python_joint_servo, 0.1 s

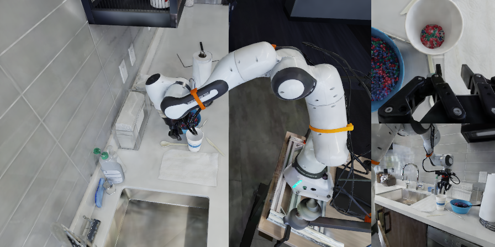R joints 4 30 11 -94 -6 107 -1, 582 132 291, -29 -8 -95, -30 95 1, 36. Camera 245 708 1157, 31 -58 -76, -88 -47 0
arm.servo_j([0.062, 0.515, 0.194, -1.649, -0.103, 1.873, -0.024])
arm.gripper.move(0.036)

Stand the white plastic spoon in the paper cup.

arm.servo_j([0.083, 0.693, 0.179, -1.420, -0.164, 1.773, -0.087])
